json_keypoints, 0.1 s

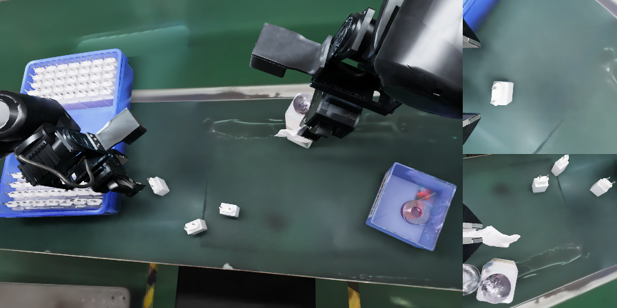R 339 -224 246, -1 31 -95, 95 -30 -11, 9. L 285 158 125, 9 -6 -99, -78 -63 -3, 71. Camera 160 -194 715, 28 20 -94, 5 -98 -19
{"right": {"points": [341.1, -260.5, 360.4, 325.3, -219.1, 247.9, 353.3, -227.9, 244.6]}, "left": {"points": [274.6, 164.8, 244.8, 249.7, 129.5, 124.1, 320.0, 186.3, 126.8]}}

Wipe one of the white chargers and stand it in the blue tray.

{"right": {"points": [356.9, -255.9, 360.5, 346.3, -212.6, 248.7, 365.1, -219.0, 246.2]}, "left": {"points": [276.4, 152.4, 241.3, 247.0, 121.7, 120.4, 318.5, 176.1, 122.6]}}
